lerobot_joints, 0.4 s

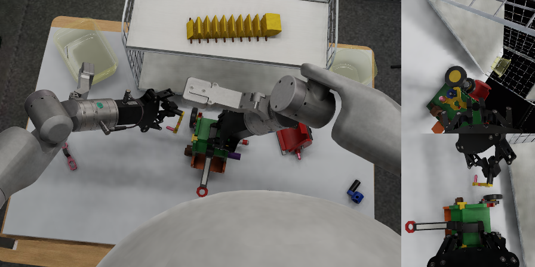R joints 59 28 -91 -83 38 35 29, 397 37 132, 5 50 -86, 100 -8 1, 24. L joints -21 39 45 -69 -146 36 22, 448 137 102, 36 -73 -57, 62 -27 74, 10. Camera 96 34 1021, 32 4 -95, 11 -99 0
{"right_j1.pos": 59.3, "right_j2.pos": 27.9, "right_j3.pos": -91.4, "right_j4.pos": -83.0, "right_j5.pos": 37.9, "right_j6.pos": 35.3, "right_j7.pos": 29.1, "right_grip.pos": 34, "left_j1.pos": -20.9, "left_j2.pos": 39.2, "left_j3.pos": 45.2, "left_j4.pos": -68.8, "left_j5.pos": -146.0, "left_j6.pos": 36.4, "left_j7.pos": 21.7, "left_grip.pos": 15}

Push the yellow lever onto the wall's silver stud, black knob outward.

{"right_j1.pos": 59.3, "right_j2.pos": 27.9, "right_j3.pos": -91.4, "right_j4.pos": -83.0, "right_j5.pos": 37.9, "right_j6.pos": 35.3, "right_j7.pos": 29.1, "right_grip.pos": 13, "left_j1.pos": -15.5, "left_j2.pos": 32.9, "left_j3.pos": 33.0, "left_j4.pos": -68.6, "left_j5.pos": -148.5, "left_j6.pos": 35.1, "left_j7.pos": 32.5, "left_grip.pos": 0}
